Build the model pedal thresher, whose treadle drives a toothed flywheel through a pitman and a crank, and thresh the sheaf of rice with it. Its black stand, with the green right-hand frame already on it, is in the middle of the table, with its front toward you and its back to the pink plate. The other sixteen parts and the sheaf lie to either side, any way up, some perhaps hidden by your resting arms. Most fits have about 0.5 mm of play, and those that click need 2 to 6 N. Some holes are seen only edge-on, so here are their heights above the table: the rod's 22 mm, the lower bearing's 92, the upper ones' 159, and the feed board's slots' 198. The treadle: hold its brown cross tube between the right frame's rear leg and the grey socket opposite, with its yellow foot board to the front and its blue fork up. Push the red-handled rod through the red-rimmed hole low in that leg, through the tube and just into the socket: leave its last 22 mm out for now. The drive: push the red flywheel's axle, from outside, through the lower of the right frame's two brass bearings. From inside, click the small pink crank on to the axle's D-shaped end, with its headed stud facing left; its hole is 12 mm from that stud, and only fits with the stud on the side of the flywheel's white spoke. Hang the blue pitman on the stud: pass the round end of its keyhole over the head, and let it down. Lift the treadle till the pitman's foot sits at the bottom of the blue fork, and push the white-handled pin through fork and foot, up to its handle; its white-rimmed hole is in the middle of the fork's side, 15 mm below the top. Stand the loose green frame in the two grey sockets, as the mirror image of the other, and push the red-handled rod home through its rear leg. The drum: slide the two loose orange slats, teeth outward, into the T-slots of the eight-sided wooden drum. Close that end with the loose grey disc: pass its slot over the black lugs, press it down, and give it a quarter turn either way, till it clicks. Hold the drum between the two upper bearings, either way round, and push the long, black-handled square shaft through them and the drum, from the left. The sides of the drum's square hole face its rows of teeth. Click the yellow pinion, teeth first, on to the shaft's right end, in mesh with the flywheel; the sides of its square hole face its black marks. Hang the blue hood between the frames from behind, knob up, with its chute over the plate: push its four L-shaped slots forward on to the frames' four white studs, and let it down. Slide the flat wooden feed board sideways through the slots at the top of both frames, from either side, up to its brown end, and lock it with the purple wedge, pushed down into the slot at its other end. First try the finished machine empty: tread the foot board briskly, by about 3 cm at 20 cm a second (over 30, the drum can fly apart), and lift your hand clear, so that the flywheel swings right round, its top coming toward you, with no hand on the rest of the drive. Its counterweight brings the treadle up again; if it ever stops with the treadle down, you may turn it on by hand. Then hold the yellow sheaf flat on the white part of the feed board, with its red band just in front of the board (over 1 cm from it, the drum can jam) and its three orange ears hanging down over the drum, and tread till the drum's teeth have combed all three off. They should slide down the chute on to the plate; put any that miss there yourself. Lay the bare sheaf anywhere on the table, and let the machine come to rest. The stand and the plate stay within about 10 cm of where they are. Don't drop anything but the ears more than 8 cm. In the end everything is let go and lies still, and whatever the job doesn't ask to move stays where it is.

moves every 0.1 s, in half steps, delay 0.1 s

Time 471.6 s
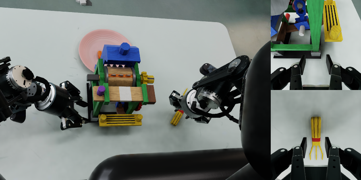C558 R596700345515596523415501553038e609579326 L522703337571570508489500599049e451620290

L510516501e517488524
L507510505
L509508505
L511510506
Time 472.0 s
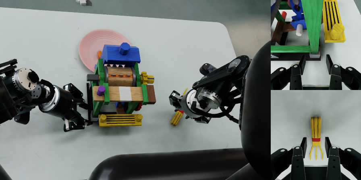C558 R596700345515596523415501553038e609579326 L524706337570571507489500599049e454619293

L512512504
L508508501e514490516
L502504502e510488515
L497500506
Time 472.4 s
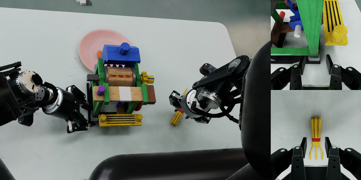C558 R596700345515596523415501553038e609579326 L526707337570571507489501599049e455620294

L501498506
hold
hold
hold
